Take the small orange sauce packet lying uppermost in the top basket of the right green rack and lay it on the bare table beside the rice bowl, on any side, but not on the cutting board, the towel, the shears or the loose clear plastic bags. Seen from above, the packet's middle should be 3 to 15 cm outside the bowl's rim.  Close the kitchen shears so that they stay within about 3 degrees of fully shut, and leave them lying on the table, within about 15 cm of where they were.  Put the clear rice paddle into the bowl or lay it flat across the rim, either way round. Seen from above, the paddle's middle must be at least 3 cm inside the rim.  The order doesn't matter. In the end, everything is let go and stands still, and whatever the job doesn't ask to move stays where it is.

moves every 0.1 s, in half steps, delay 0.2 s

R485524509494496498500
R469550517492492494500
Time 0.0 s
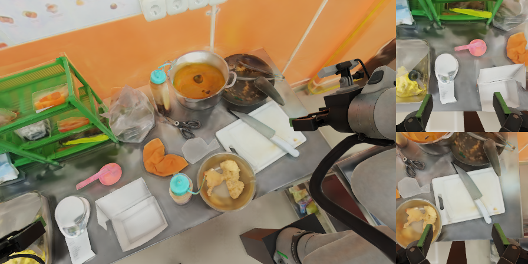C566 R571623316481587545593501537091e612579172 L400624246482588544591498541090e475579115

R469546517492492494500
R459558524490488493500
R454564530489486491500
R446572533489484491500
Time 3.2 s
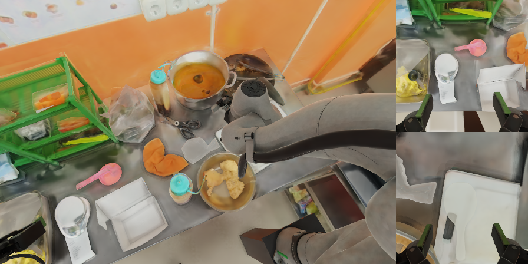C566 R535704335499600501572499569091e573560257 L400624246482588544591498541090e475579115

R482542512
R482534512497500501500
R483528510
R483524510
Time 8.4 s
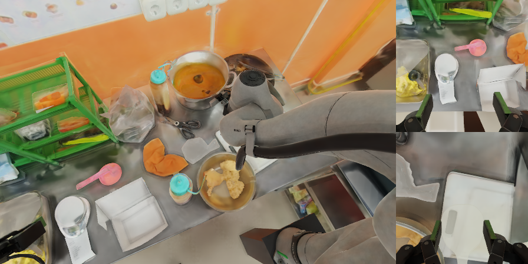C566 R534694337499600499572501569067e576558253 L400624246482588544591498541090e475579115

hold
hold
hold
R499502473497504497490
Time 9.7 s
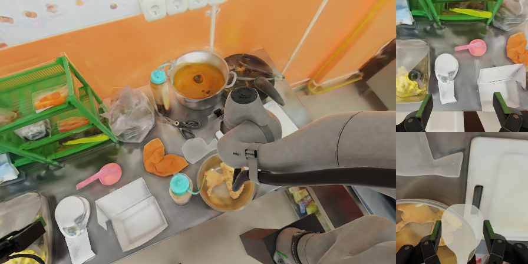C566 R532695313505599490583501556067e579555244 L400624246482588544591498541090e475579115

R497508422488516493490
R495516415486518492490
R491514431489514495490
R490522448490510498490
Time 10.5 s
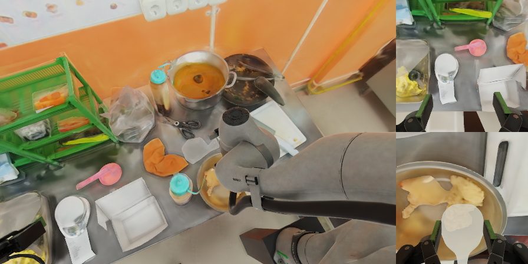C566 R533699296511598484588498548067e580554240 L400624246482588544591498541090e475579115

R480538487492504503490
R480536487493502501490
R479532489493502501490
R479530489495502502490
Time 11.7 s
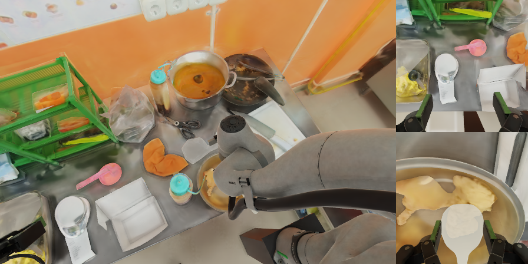C566 R532706293511598481588499547067e576556244 L400624246482588544591498541090e475579115

R488508503
R491504507
R496500509
R499498506
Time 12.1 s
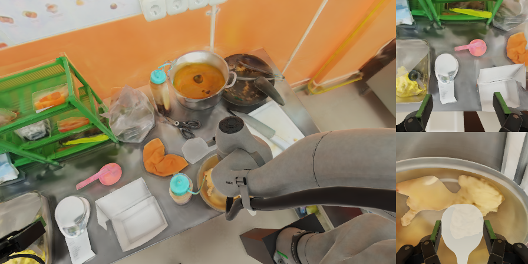C566 R530708292511597480589500546067e575556245 L400624246482588544591498541090e475579115

R503498503
R504496500
R505496498
R503496497
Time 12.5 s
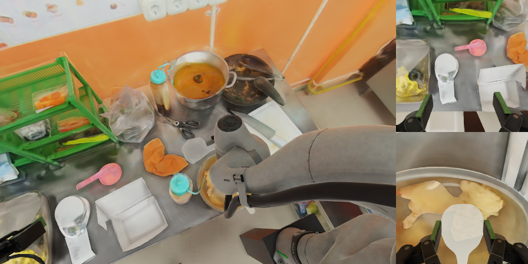C566 R530708293510597480588500547067e574557246 L400624246482588544591498541090e475579115

R503496497
R503496497
R502496496
R502496496
R501496498
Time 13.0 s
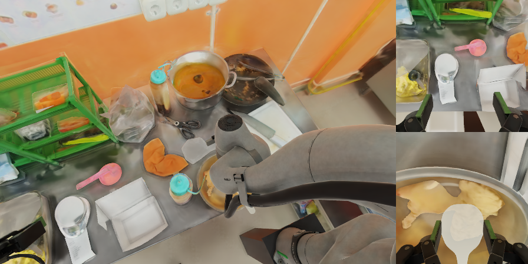C566 R530708293511597479588500547067e574557246 L400624246482588544591498541090e475579115

R501496498
R502496501
R502496501
R502496501
hold
R501496498502500501515
R501498498502500501515
R501500498502500501515
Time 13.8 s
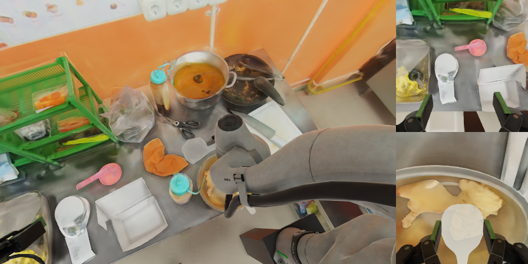C566 R530707293511597479588500547067e574556246 L400624246482588544591498541090e475579115

R503500497500500500511
R503502497
R504502495
R503502497
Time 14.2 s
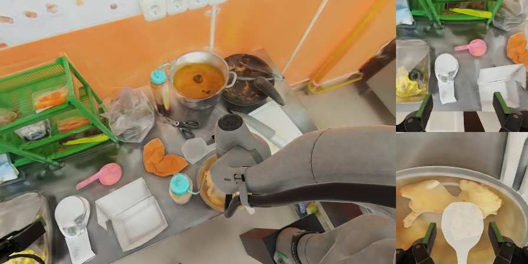C566 R530707293510597480588501547082e574556246 L400624246482588544591498541090e475579115

R503502497
hold
hold
hold
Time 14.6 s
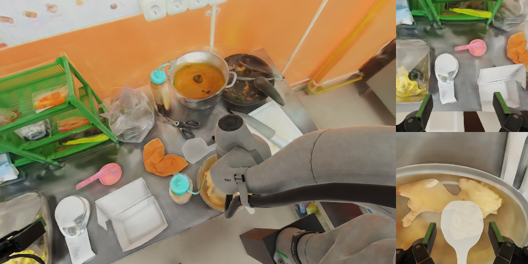C566 R530707293511597479588500547082e575556245 L400624246482588544591498541090e475579115

R498470506504502502500
R497442512505504504500
R496414520507514503500
R497398527509526504500
R495404531512540503500
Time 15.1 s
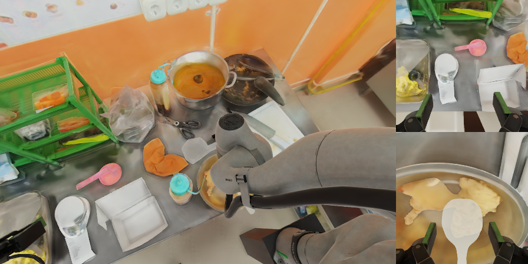C566 R530703294509598481589501546082e578555242 L400624246482588544591498541090e475579115

R495416533512548503500
R493436532510554502500
R492452529510556502500
R487464529508558501500
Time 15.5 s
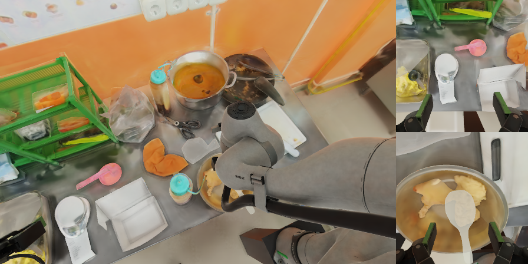C566 R529689299503599486596501527082e585553233 L400624246482588544591498541090e475579115

R482470531508558501500
R471470537506560501500
R459470543505560498500
R447472553505560498500
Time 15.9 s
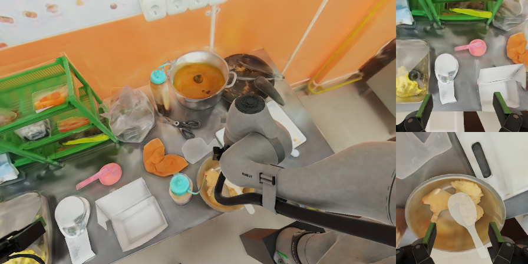C566 R528684302500600490600500499082e588553230 L400624246482588544591498541090e475579115

R438474558503560499500
R428484565499558497500
R422492571497558497500
R417502571495558496500
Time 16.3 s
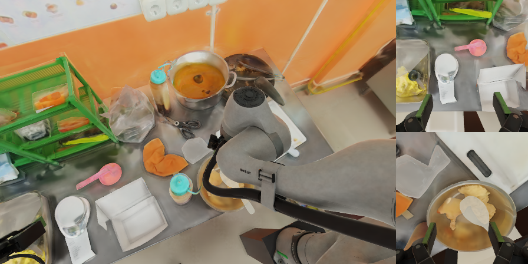C566 R522678308497600495596502471082e586553231 L400624246482588544591498541090e475579115

R415510570496560494500
R418514569496560494500
R422514569496558494500
R426512570497558492500
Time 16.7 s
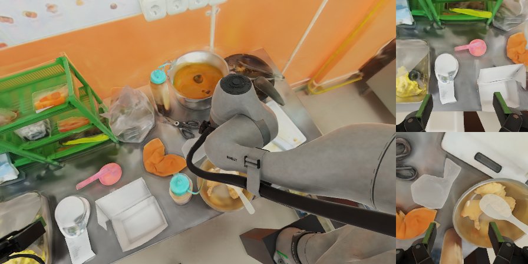C566 R512676315495600497583502444082e582554237 L400624246482588544591498541090e475579115

R428510571497558492500
R428510571500556491500
R428512571500556491500
R425514572500556491500
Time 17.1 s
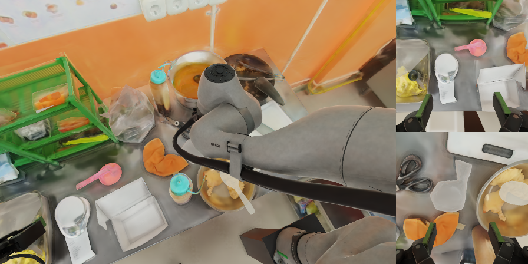C566 R503675323494600497563501422082e576556244 L400624246482588544591498541090e475579115

R421516573500556489500
R421520573500556489500
R422526571500556489500
R427534569500556489500
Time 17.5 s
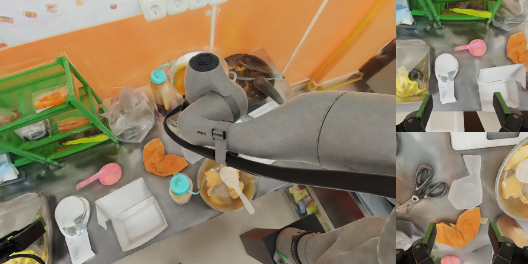C566 R493673331495600499535501406082e570559252 L400624246482588544591498541090e475579115

R436540568502558490500
R441548566502558490500
R444554563502558490500
R451572557500556489500
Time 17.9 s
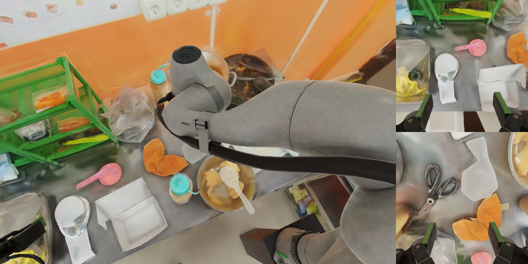C566 R485675337495600500510500401082e564563257 L400624246482588544591498541090e475579115

R457586555500556489500
R463604550500554489500
R467614547501550492500
R470608544503542493500
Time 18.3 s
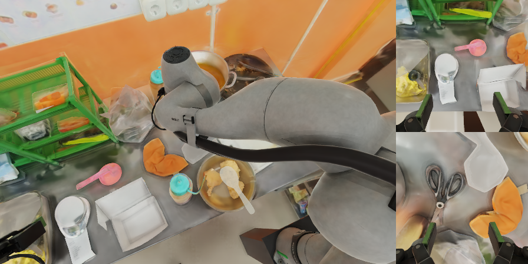C566 R480682342497600499482498402082e558568263 L400624246482588544591498541090e475579115

R475600537502528494500
R479586533504518495500e438554521
R481574529503510497500e442548512
R482564523503508497500
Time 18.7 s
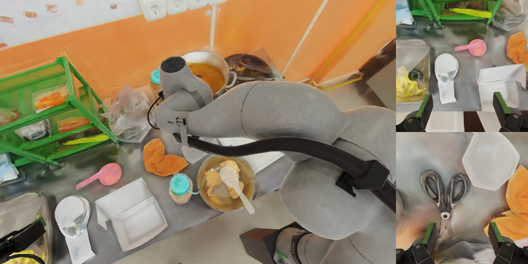C566 R479695345499600499466499406082e552574268 L400624246482588544591498541090e475579115

R481556520
R481552518
R483548519
R485548520e456538505
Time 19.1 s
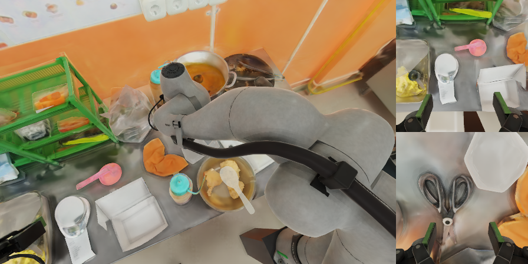C566 R479700346499600500463500407082e548577268 L400624246482588544591498541090e475579115

R485548520e455538502
R485548520
R482544516
R482538516
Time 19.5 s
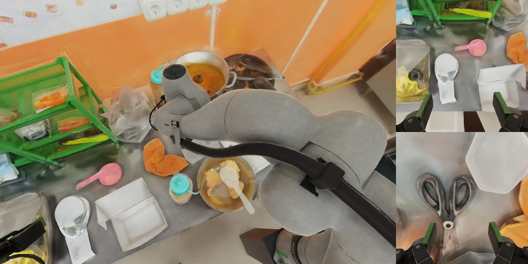C566 R479703347499600499462499407082e546578268 L400624246482588544591498541090e475579115

R484532517
R484528517
R485528515
R486528513
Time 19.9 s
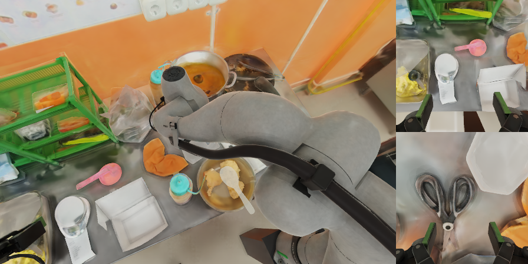C566 R479704347499600500462499407082e545580268 L400624246482588544591498541090e475579115

R488528512
R492524509
R495514507
R498504504
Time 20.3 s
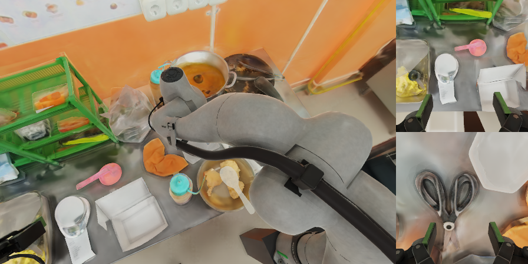C566 R477707348500600501463500407082e543582269 L400624246482588544591498541090e475579115

R502496501
R503492497
R504492495
R505494493
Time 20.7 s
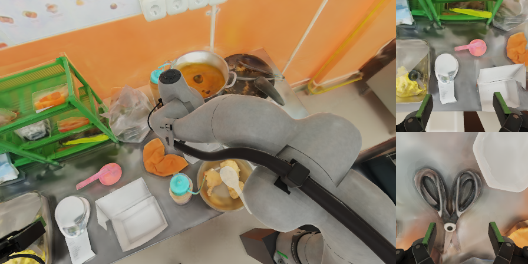C566 R476708350500600501463501407082e542583269 L400624246482588544591498541090e475579115

R505494493
R505494493
R505494493
R505494493
R505496493
R506498492
R506500492
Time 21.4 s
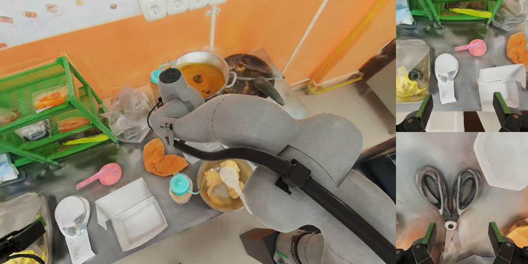C566 R476707350500600501463501407082e542583269 L400624246482588544591498541090e475579115

R505502493
R502502494
R501500498
hold
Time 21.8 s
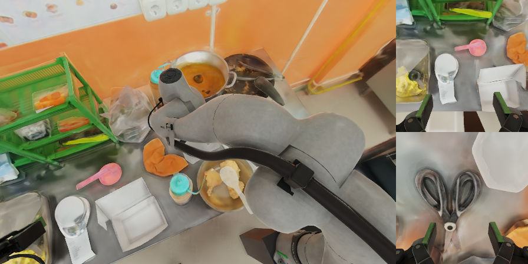C566 R477707349500600501463501407082e542583269 L400624246482588544591498541090e475579115

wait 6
R502514510
R507528518
R509540524
R508548527
R501550527e474538515
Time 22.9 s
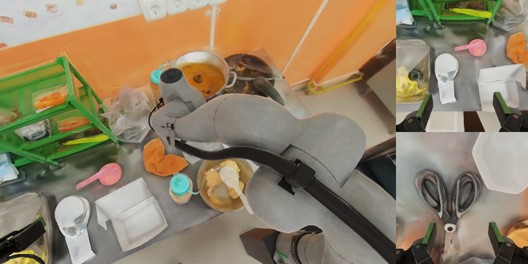C566 R478708349500600500463500407082e542583269 L400624246482588544591498541090e475579115

R493540525e471536507
R489536526
R486530527507502499500
R483530525507502499500
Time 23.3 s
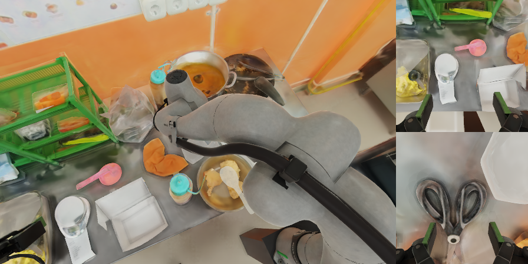C566 R481713350500600498463498407082e542585271 L400624246482588544591498541090e475579115

R483532525507500499500
R484534526507500499500
R484532526507500499500
R485526524
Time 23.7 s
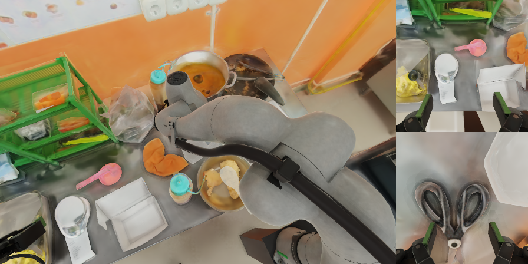C566 R481715350500600498463498407082e541586271 L400624246482588544591498541090e475579115

R485520524
R485516524
R483514523
R483514523
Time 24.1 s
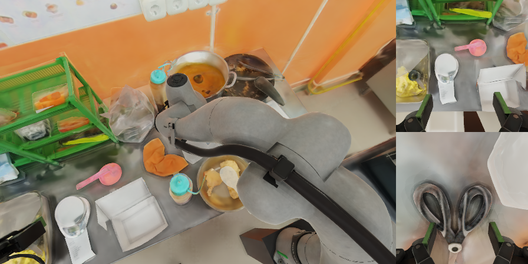C566 R481717350500600498462498407082e540587272 L400624246482588544591498541090e475579115

R487514520
R492512514
R495508507
hold
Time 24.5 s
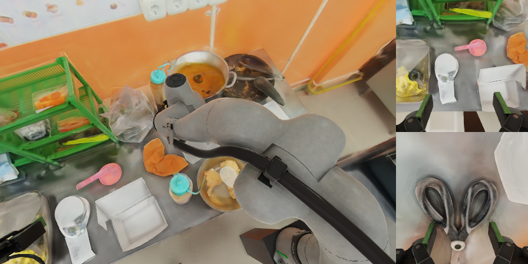C566 R479719353500600501463501407082e538589272 L400624246482588544591498541090e475579115

hold
R503494499
R503494497
R503494497
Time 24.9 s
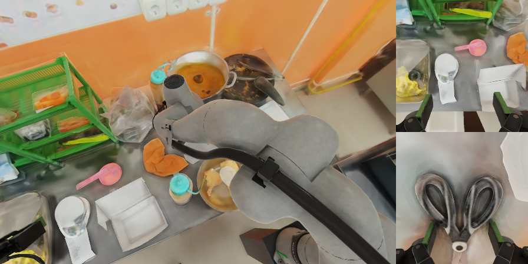C566 R478719354501600501463502407082e537591272 L400624246482588544591498541090e475579115

R502496494
R502496494
R502496494
R502496494
R502496494
R502496494
R504496495
R504498495
R505500493
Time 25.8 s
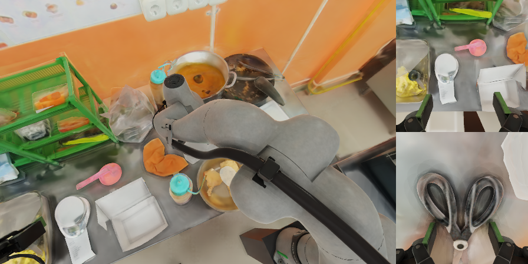C566 R478719354500600502463502407082e538590272 L400624246482588544591498541090e475579115

R505500493
R504500495
R502500496
hold
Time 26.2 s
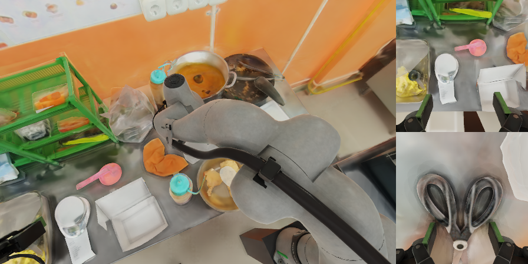C566 R479719354500600501463501407082e538590272 L400624246482588544591498541090e475579115

hold
hold
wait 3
R502496501500500500460
R502492501500500500460
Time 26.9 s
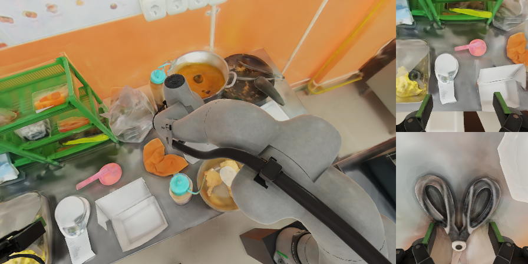C566 R479719353500600501462501407082e538590272 L400624246482588544591498541090e475579115

R500492500500500500460
R500494500500500500460
R500498500498500499467
R503502499498500499473
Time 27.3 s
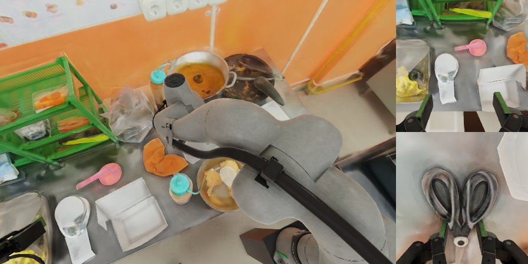C566 R478717353500600501462501407035e538589272 L400624246482588544591498541090e475579115

R503504499500500500487
R500504500500500500487
R500504500500500500488
R500504500
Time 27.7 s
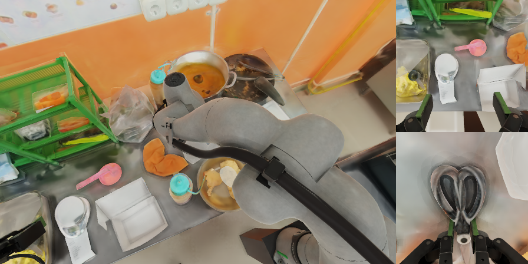C566 R479717353500600500462500407027e538589272 L400624246482588544591498541090e475579115

R500504500
R500504500
R500504500
R500504500
R500504500
R500504500
R500504500
R500504500500500500531 L498490525494512499489
R500504500500500500531 L496480549489524500489
R497480492500500500531 L493470576483536499489
R490452487502500501520 L492466595477542497500
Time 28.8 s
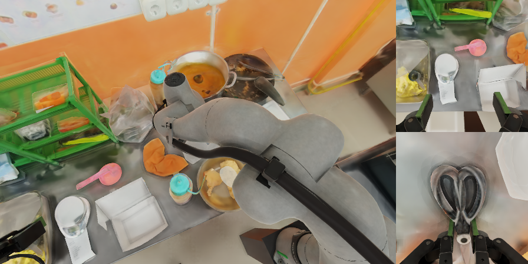C566 R479717353500600500462500407038e539589272 L400623247482588544593500538080e472576117

R489446491502500501507 L491476581478534495500
R491420481 L488478578478532495500
R497402472e513446449 L488480573478530495500
R499390467e518438443 L490474570480532496500
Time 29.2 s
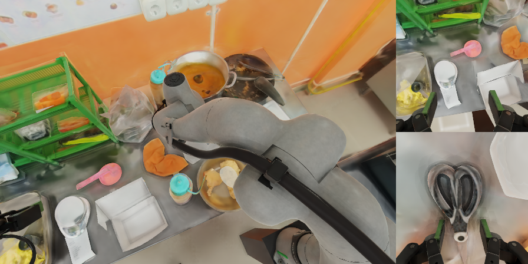C566 R477714352499600500462500408058e539587270 L400619258489591539598503522079e463567125

R506382470 L491472570483532495500
R511378474 L492472573483534495500
R517380481 L494474574483534495500
R520406489 L497480558485526494500
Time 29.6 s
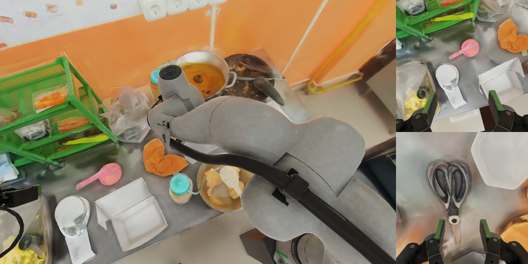C566 R476701348500600500463500407058e542580265 L398616267494594532600504507079e455559138

R524408489 L496482559485526494500
R529408489 L496482559485526494500
R533398488504498495500e534454456 L496480566485530494500
R528414490505498493500e526462459 L497484553487524494500
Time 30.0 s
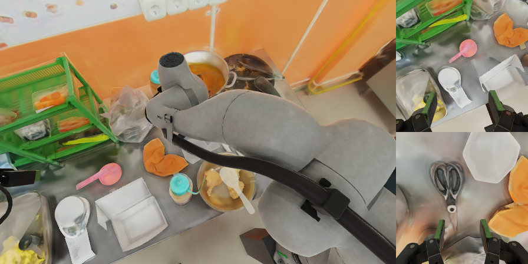C566 R478689347498600499462498408058e546574261 L397614275498597526600504494079e450555149

R542416488504498495500 L494484559487524494500
R555420484504498495500 L495486563487528494500
R570418484504498495500 L493484571486532496500
R560430487504498495500 L494486559491524496500
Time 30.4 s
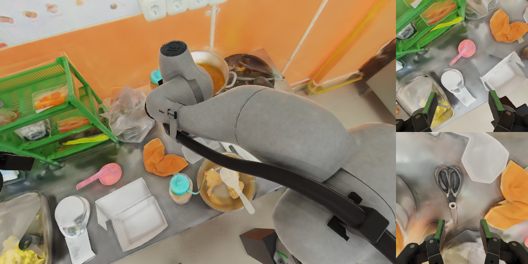C566 R482678346498600499461498408058e551569257 L396612282501598520598503482079e446553160

R571436483 L492488564490524498500
R580444480 L492488569490528498500
R592448479503496497500 L491486577490532498500
R576456481 L492488564492524499500
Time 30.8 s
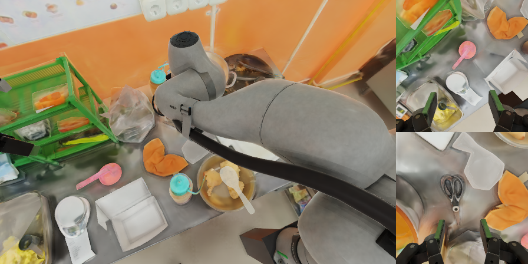C566 R490671344499600499461499408058e558564254 L395611291502599515595503469079e443553172

R579454479 L490492568492526499500
R583454479503496497500 L489494571491528500500
R593452481505494498500 L486494577491532500500
R576458485505496498500 L488494562494524499500
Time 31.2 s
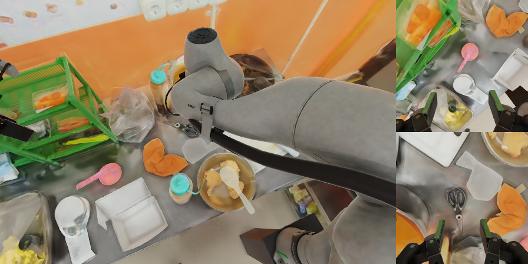C566 R501667342500600499460499408058e566560250 L394610300502599511590503457079e441555184

R579458484 L488496569494526499500
R584458486 L486498572491528500500
R596458489 L485496581491532500500
R579462493 L487496566493524501500
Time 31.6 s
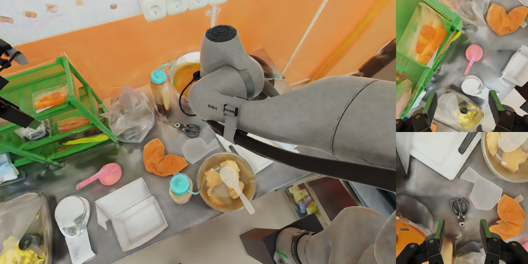C566 R512663340500600500460500408058e575557247 L392610309502600508584503446079e439558196

R583462494 L484504567493524501500
R589462497502494501500 L482508566493526501500
R598460499503494499500 L480510567491532500500
R582466501503494499500 L482506556494524499500
